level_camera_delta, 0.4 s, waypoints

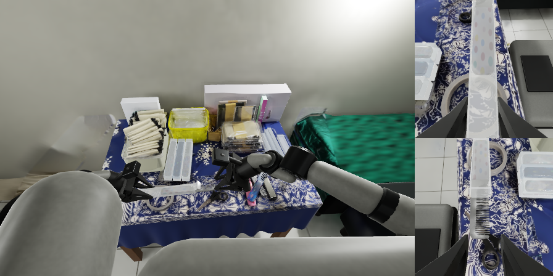R 32 540 336, -70 71 1, -1 -2 100, 33. L -183 586 330, 83 56 1, 1 1 -100, 29. Base. Camera 650, 0 72 70, 100 0 0

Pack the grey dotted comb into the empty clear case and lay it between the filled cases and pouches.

R511495500501500509494 L500500500500500500471
